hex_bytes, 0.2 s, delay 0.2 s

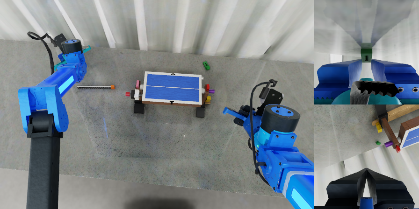R 257 566 221, 4 65 76, -90 -30 30, 0. L -389 731 548, -51 51 69, -80 1 -60, 16. Camera 750, 0 92 38, 100 0 0

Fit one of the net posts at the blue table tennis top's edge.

8219218147117E968BB397717D571280E86B7F4FFF
